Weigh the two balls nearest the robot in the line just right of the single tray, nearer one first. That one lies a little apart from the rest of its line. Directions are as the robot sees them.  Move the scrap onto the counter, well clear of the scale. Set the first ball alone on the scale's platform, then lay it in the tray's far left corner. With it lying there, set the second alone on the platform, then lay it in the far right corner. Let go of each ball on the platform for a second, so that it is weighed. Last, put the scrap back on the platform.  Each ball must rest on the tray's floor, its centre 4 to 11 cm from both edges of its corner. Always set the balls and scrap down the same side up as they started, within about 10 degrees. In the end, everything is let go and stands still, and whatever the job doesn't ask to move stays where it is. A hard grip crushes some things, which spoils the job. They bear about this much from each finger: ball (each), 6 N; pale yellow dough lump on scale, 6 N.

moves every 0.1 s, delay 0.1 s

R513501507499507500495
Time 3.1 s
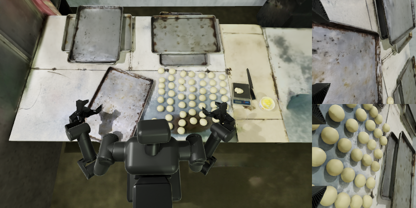C571 R606785352468558575592501539108e576774242 L390784355531557576593500463108e408768236

R527502514498515499495
R533500519498519499495
R534500521498520499495e510500521
R535500522498520499495e512499525
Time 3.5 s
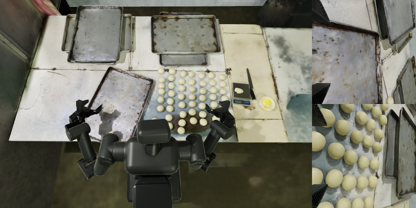C571 R618786356486561578599501517104e577775248 L390784355531557576593500463108e408768236

R534500521497519500495
R534500522498520500495
R535499523498520500495
R534500523498520501495
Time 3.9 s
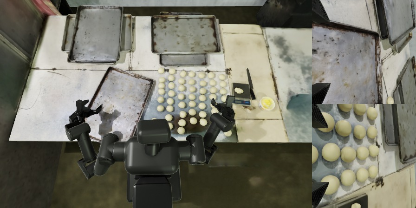C571 R634787363510565576599500486098e581774260 L390784355531557576593500463108e408768236

R535499524498520501495
R534499524498520501495
R535498524498520501495
R533499524499520502495
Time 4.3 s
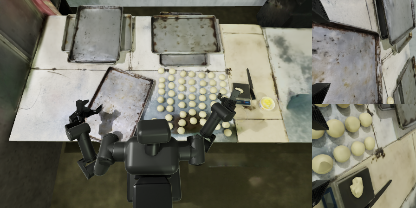C571 R650788370532568566590499457093e580771279 L390784355531557576593500463108e408768236

R533500524499520503495
R534500523499520503495
R535499524499520503495
R532500523500520504495
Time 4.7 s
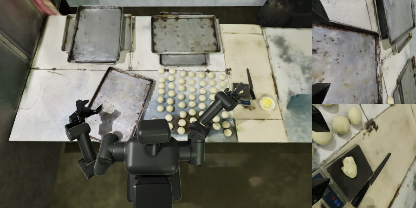C571 R666788376549570551574498432087e576762300 L390784355531557576593500463108e408768236

R530500523500519504495e494451549
R522500519500515504495
R514500518501510504495
R507500510501505502495
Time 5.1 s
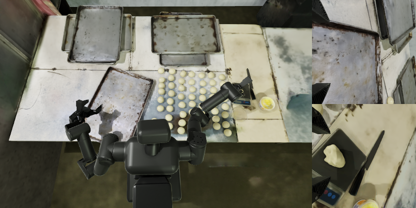C571 R678789383558573537555498416082e575747317 L390784355531557576593500463108e408768236

R501500504501502501495
R499501501501500501495
R499501501500500501495
R500500500500500500495
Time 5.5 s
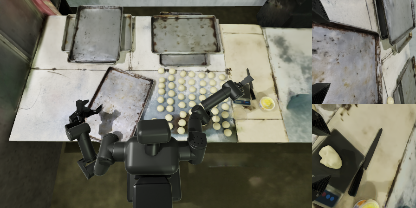C571 R680789384558573536552500415076e576743319 L390784355531557576593500463108e408768236

R500500500500500500495
hold
hold
hold
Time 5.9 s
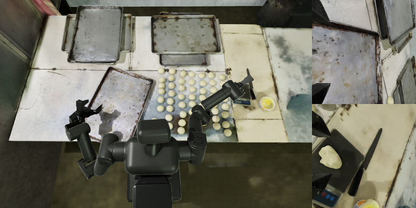C571 R680789384558573536552500415072e576743319 L390784355531557576593500463108e408768236

hold
R501504503500508500500
R503508505500516500500
R498511512502518502495
R500512512502518502495
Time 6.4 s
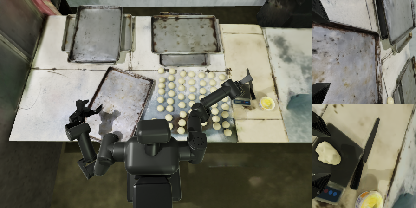C571 R682790384565572525538498408071e576738322 L390784355531557576593500463108e408768236

R503519512502515502495
R507525511501512502500
R509525506500506502500
R507521505
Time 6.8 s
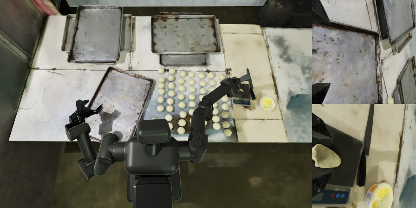C571 R685798387568573512519499402066e584730322 L390784355531557576593500463108e408768236

R506515502
R504512502
R502506502500499501495
R501502501499500500495
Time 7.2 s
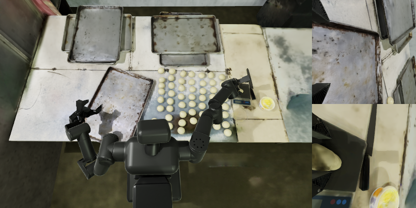C571 R687804388567573513519501402066e596726316 L390784355531557576593500463108e408768236

R501500501499500500495
R500501500499500500495
R500501500499500500495
R501500500499501500495
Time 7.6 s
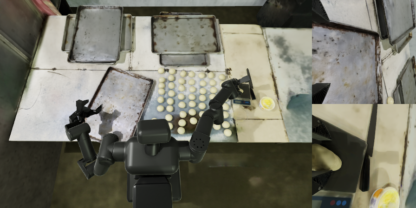C571 R687804388567573514519501402061e597726316 L390784355531557576593500463108e408768236

R501500500499501500495
R501500501499500500495
R501501501499500500495
R500501500499500500495
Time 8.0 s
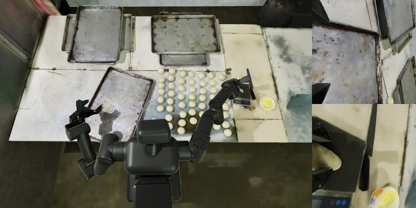C571 R687804388567573513519500402054e597726316 L390784355531557576593500463108e408768236

R500501501499501501495
R500501501500501501495
R500501501500501501495
R500500501499500500495
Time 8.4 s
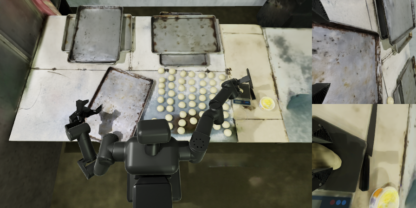C571 R687804388567573514519501402050e597726316 L390784355531557576593500463108e408768236

R500500501499500500495
R500500501499501500495
R500500501500501501495
R499494500500501500508
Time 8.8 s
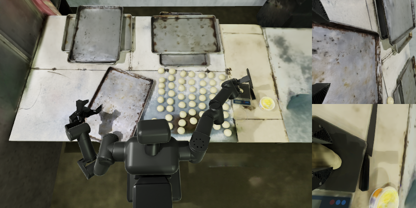C571 R687804388567573513519500402048e597726316 L390784355531557576593500463108e408768236

R498488500
R497478501
R497472500
R497473497
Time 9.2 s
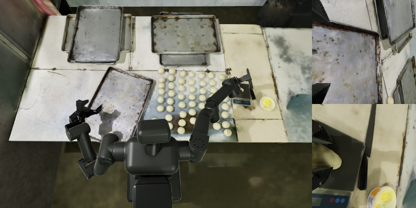C571 R686799388566574513519500402048e590728320 L390784355531557576593500463108e408768236

R499473498
R500482500
R501490502
R501497501
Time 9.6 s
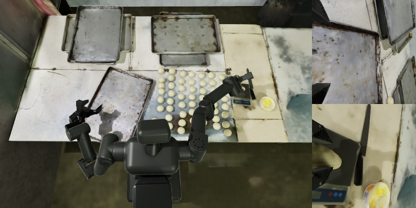C571 R685792387567573513518500402048e583729323 L390784355531557576593500463108e408768236

R501497501
R500497501
R501497501
R501498500
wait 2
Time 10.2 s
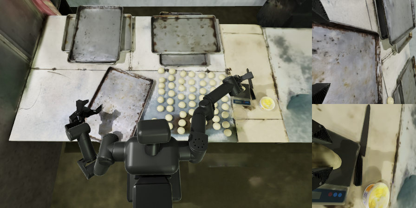C571 R685791388567573513518500402048e581730323 L390784355531557576593500463108e408768236

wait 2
R485500500500496500500
R470500500500493499500
R453501499500489498500
R445502497500487498500
R439501496500486497500
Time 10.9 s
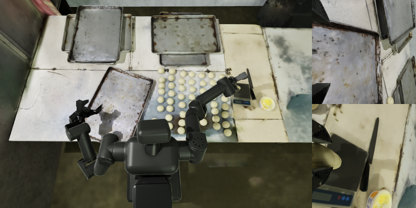C571 R671791389565573522530502405048e568739322 L390784355531557576593500463108e408768236

R440501494499485495500
R437503492499483494500e500560442
R436504492499483495500
R439505489499484496500
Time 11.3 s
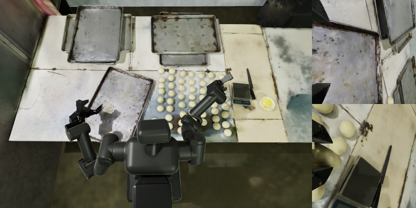C571 R644790390561570537550502414048e562762305 L390784355531557576593500463108e408768236

R437504492501483497500
R436505489500482497500
R435506487500482498500
R436505486500482498500
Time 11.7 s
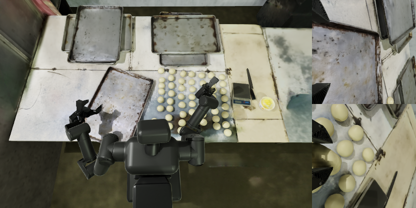C571 R618790389553567552570501428048e560772288 L390784355531557576593500463108e408768236

R436506484500482499500
R435505483500481499500
R436506481499480499500
R435506480499479500500e510505468
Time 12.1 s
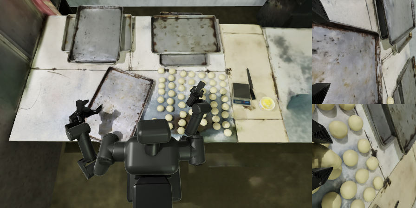C571 R592791384538566565586500449048e560777275 L390784355531557576593500463108e408768236

R437505478499480500500e516503470
R440506475499480499500
R439506474499479500500
R439507472498478500500
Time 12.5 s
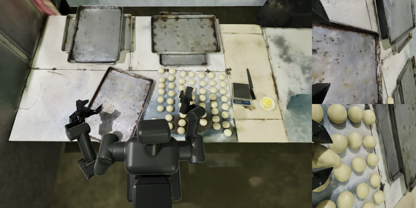C571 R569792378520566572596500473048e563778264 L390784355531557576593500463108e408768236

R441506471498478500500
R442506470498478500500e527495488
R443506469498478499500e530494493
R446507468498478498500
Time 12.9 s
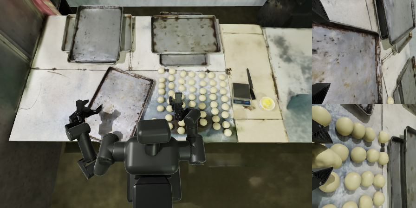C571 R541794367494568573600501507048e570778257 L390784355531557576593500463108e408768236

R444506467498478499500
R446506466497478499500
R445505467497478499500e516494515
R446503469498479499500e516494522
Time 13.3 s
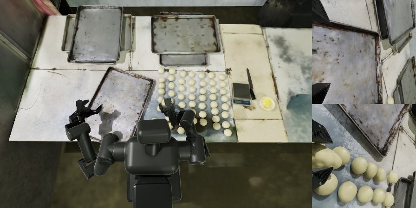C571 R518797355473570566593500537048e577776258 L390784355531557576593500463108e408768236

R448506470499478498500
R448509470499479499500
R451512471499480498500
R465522479498486499500
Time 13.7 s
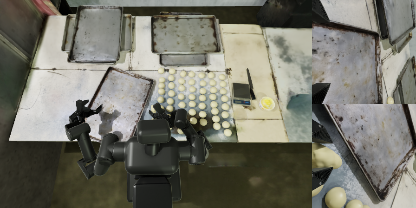C571 R496799343456572554578500563048e581774267 L390784355531557576593500463108e408768236

R478530488499491499500e520489516
R493531493499496498500e521489510
R499525496
R501517499
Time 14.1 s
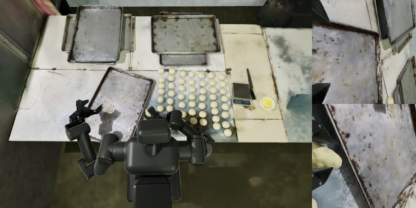C571 R488809339451573548570500571048e586771272 L390784355531557576593500463108e408768236

R501513499
R501507499
R501504500
R500502500500500500518
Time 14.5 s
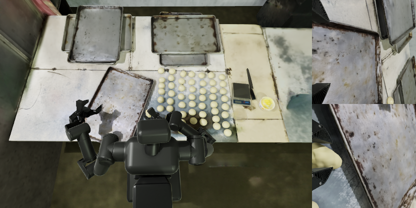C571 R488813339451573548570500571048e587770272 L390784355531557576593500463108e408768236

R501501500500500500518
R501501500500500500514
R501501500500500500505
hold
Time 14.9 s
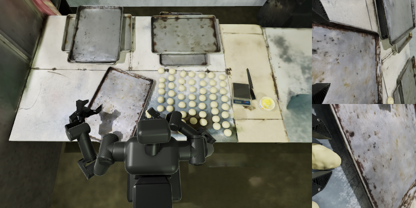C571 R488813339451573548570500571064e588770272 L390784355531557576593500463108e408768236

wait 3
R501490498
R503480497
R504467497
R507463496
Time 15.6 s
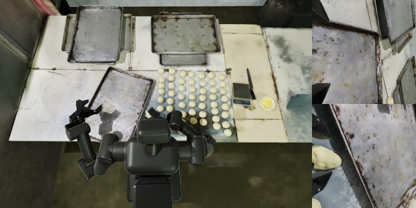C571 R489808337452574547570500572064e588770271 L390784355531557576593500463108e408768236

R516470485501499501500
R525481474501497501500e540481490
R530498468500497500508e556469486
R530507469500496499508
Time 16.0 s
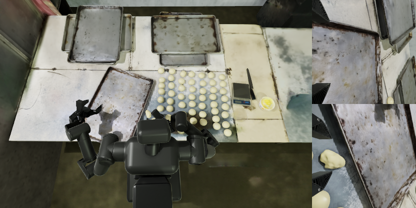C571 R495798330449572547568500573065e593767268 L390784355531557576593500463108e408768236

R523509471499496499508
R518507476500497499505
R509504486
R503503492
